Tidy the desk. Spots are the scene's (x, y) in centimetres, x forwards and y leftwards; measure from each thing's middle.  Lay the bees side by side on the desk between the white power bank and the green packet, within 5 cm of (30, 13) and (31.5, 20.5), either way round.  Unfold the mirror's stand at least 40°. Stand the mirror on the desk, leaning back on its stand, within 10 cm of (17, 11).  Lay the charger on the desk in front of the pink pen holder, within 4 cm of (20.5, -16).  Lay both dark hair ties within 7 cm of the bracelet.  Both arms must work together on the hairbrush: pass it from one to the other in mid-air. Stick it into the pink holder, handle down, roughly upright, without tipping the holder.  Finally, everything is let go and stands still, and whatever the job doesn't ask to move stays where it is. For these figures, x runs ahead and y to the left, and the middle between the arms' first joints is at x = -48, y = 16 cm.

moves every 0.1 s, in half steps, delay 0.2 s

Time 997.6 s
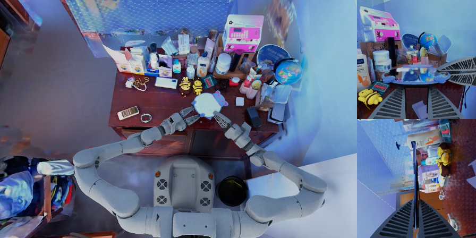C570 R546792365431496572482598489006e631738247 L526794371583521552553500415042e399726290

L498516494
L498516492
L498516492
L498516494
L498516494
L498516494
L496516494
L496516494500500500515
L498514494500500500515
L502512492500500500508
L504508490
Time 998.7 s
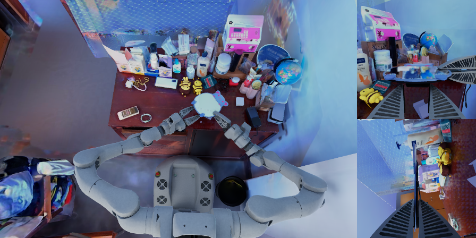C570 R546792365431495572482598489006e631738247 L525795371583520552553500415051e399727290

L502508490
L502508492
L508500494
L514494495
L512496495
L506500496
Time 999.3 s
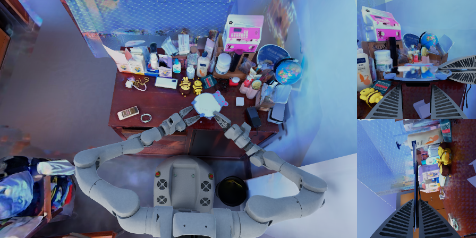C570 R546792365431495572482598489006e631738247 L526795371583520553554500416055e399727290

L502504496
L502506496
L502506496
L500506496
L502506496
L502506496
L502506496
L502506496
L502506496
L500504496
L500504498
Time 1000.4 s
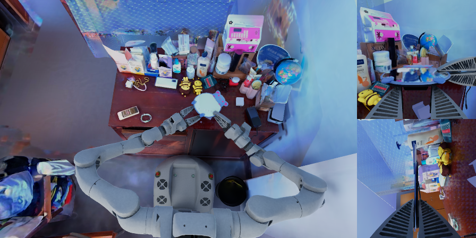C570 R546792365431495572482598489006e631738247 L527794371583520552553500415055e399727290

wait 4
L500496502
L502490506
L502488506
L502492502
L502496500
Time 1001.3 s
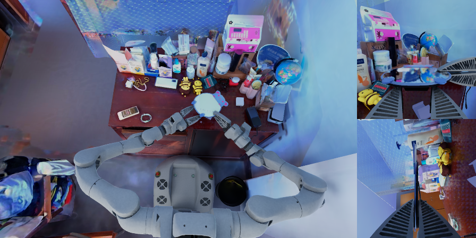C570 R546792365431495572482598489006e631738247 L527794371583521552554500416055e399726290

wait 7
L500500500500500502495
L498500500500500502495
L498500500500500500490
L498500500500500500490
